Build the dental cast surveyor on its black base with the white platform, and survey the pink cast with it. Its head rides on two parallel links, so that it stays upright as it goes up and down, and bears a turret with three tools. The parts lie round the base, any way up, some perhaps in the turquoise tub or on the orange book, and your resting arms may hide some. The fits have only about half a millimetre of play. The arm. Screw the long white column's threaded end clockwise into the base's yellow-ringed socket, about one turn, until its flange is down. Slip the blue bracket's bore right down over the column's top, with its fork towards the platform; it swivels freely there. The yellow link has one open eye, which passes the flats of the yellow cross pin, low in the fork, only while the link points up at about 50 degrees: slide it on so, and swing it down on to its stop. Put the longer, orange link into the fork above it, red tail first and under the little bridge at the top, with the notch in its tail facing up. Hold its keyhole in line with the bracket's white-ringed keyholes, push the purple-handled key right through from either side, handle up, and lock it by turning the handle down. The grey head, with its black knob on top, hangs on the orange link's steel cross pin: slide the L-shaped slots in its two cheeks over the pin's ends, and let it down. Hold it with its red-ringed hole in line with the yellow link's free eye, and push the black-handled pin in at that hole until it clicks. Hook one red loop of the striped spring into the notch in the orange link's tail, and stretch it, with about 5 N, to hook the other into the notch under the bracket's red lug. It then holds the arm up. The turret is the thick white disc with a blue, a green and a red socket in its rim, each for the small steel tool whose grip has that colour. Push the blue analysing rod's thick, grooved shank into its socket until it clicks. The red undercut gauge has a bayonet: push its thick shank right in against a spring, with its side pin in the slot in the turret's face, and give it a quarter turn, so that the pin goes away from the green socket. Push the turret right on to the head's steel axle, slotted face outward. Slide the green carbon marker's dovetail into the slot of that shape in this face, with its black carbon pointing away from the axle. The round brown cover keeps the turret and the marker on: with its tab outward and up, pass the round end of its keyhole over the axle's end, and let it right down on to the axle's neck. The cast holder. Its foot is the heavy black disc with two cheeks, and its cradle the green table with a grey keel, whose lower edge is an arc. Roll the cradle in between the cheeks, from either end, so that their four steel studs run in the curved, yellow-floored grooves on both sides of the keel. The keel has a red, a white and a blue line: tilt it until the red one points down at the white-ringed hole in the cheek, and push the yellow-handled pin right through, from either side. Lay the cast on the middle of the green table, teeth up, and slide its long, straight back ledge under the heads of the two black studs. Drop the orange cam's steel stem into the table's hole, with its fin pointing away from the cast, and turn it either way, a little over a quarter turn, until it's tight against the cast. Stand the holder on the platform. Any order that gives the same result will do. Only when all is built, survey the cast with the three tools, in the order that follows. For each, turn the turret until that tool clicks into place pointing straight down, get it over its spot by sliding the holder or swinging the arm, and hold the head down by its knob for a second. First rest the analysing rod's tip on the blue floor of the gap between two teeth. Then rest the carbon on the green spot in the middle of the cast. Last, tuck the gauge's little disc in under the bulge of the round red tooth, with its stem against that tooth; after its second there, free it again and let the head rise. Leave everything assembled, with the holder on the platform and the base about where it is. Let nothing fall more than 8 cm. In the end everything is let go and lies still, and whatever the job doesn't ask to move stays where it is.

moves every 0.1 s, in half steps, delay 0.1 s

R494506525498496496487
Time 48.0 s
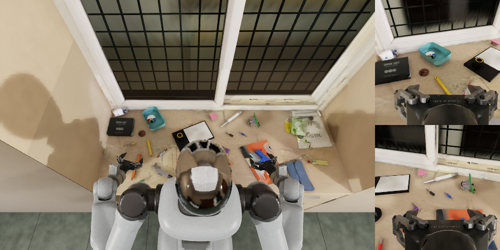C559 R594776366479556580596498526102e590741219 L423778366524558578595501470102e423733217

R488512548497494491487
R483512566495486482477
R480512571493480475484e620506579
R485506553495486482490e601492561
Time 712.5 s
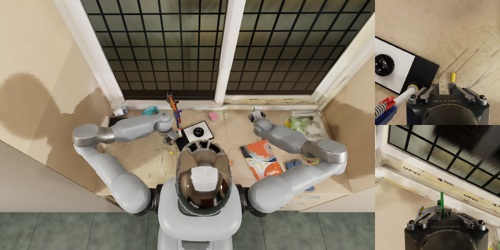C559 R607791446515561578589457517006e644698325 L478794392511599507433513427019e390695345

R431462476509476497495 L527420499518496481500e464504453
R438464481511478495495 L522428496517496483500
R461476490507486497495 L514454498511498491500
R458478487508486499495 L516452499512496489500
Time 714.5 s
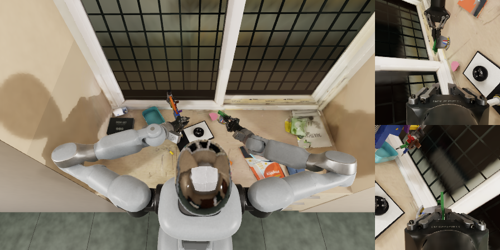C559 R548767422456533583548431553006e648699314 L503743404549561562472579445019e378699328

R426474477511478495495 L520528531
R450482484507486497495e497512508 L511514522
R450480484506486499495e495514507 L501508508
R441478480508484499495
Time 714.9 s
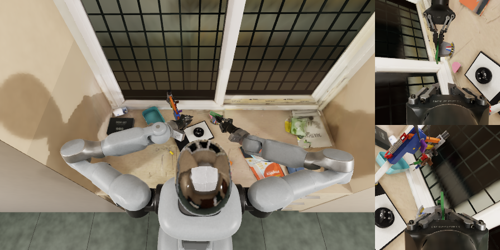C559 R536763418446530579539426555006e647699317 L506747409549561562472579445019e382703333

R427472476511480498495
R448482483506486499495
R454482485506490499495
R450478484507490497495
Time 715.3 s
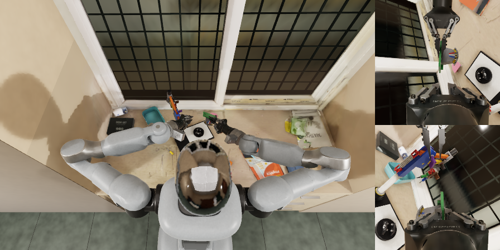C559 R527761414439528574532423555006e646700320 L506747409549561562472579445019e382703333

R445476481506488499495
R454480485506490499495
R470484491504494501495e495512507
R474484492502494501495e497512505
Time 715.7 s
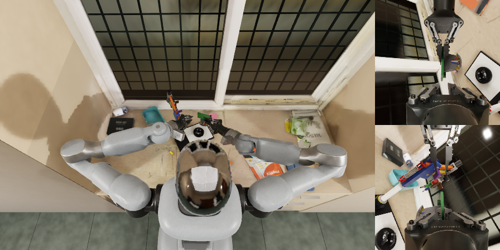C559 R519758411435526571527420554006e644701323 L506747409549561562473579445019e382703333

R479488492
R479486495
R477488494
R479486495504498501495
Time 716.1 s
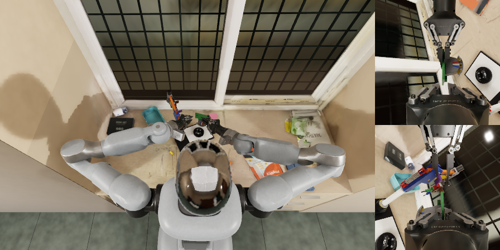C559 R515757410434527570526420555006e643702324 L506747409549561562473579445019e382703333

R482488495
R482488495 Le500510497
R483490493 Le500512497
R486490495
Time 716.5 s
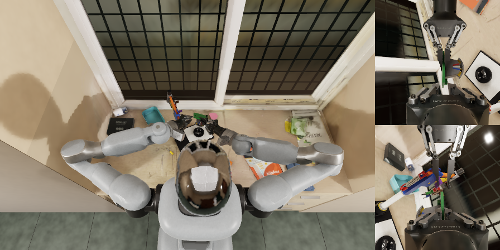C559 R513756409434526570525420554006e643703326 L506747409549561563472579445019e382704333

R491492499
R494492501
R496492499
R497496500
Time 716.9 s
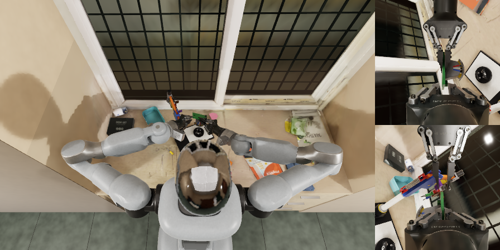C559 R512755409433526570525420554006e642703326 L506747409549561563473579445019e382705333

R498496499
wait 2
L505508506
L509514511
L508516510
L506514509
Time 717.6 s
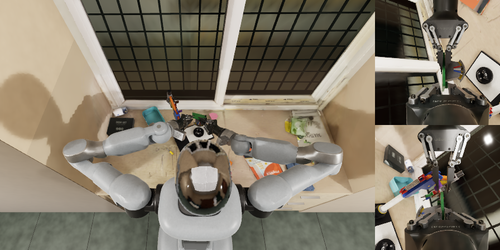C559 R512755409433525570525420554006e642703326 L507748410549561563473579445019e383706334

L506510509
L506508509
L507508507
L507510507
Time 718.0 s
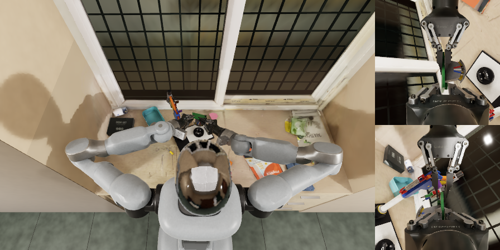C559 R512755409433525570526419554006e642703326 L508750412549561563473579445019e385707336

L504510508
L501506506
Le503512500
Le503510500
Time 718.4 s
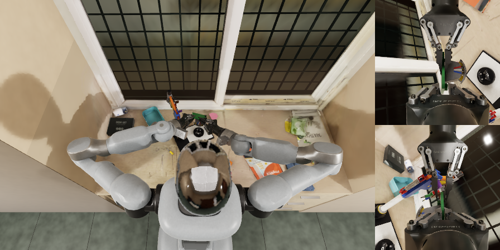C559 R512754409433525570526419554006e642703326 L509751413549561563473579445019e385707337

hold
hold
L503500500500502500481
L503500500500502500481
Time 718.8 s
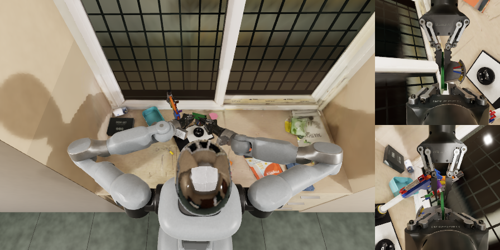C559 R512754409433525570526419554006e642703326 L509752413549561562472579445016e386709337

L500500500500500500489
L498502499499500502495
L498502499499500502495
L498502499500500500495
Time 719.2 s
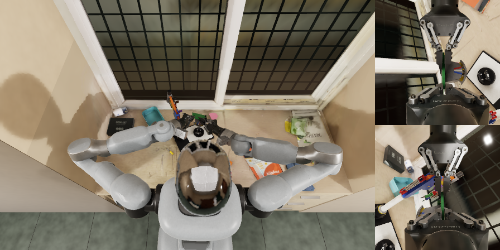C559 R511754409433525570526420554006e642703326 L510751413550561562472579445006e386708337

hold
hold
hold
hold
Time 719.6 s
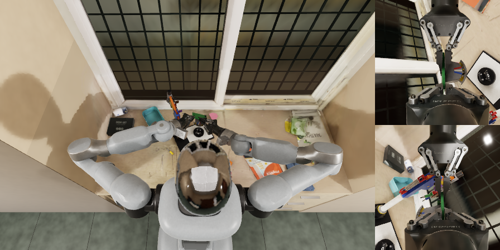C559 R512754409433525570526419553006e642703326 L510751413550560562472579446006e386708337

R500502500500498500514
R500502500500498500511
R502502501500500500508
hold
hold
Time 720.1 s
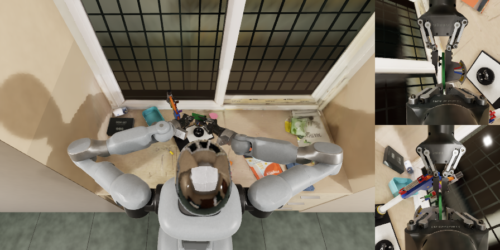C559 R511754409433525570525419553015e643702326 L509752413549561562472579445006e385708336

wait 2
R513498485
R523492474
R523490470
R511492481
R509494484
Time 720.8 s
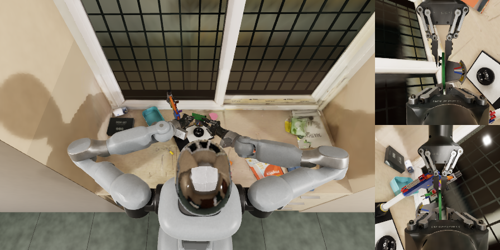C559 R516753405433525570526419553015e645701321 L509752413550561562472579445006e385708336

R509494484
R511496484
R508498486
R506498487
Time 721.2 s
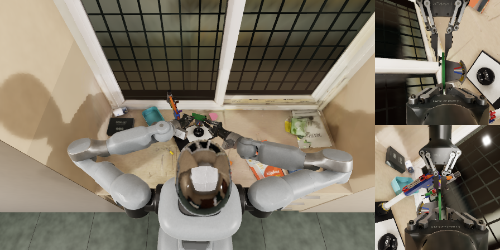C559 R518752403433525570526419553015e647700317 L509752413550561562472579445006e385708336

R506496487
R506496487
R506496487
R502498490
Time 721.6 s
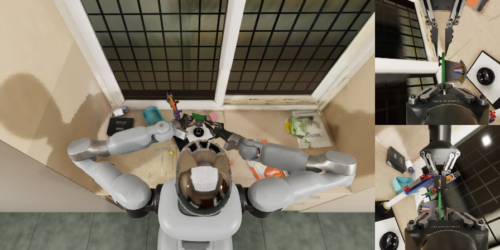C559 R520751401433525570526419553015e648699314 L509752413550561562472579445006e385708336

R499500494
R496500495
R498500496
R497500498
hold
R497500498
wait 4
R482518490497500500500
R465536483495502504500
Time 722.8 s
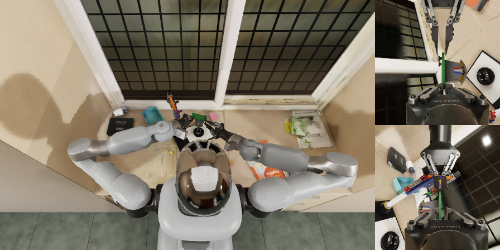C559 R520752400433525570526419553015e648700314 L509752413550561562472579445006e385708336

R452548474489506509505
R450552470485510511505
R453544472486510510500
R450544470481512513500
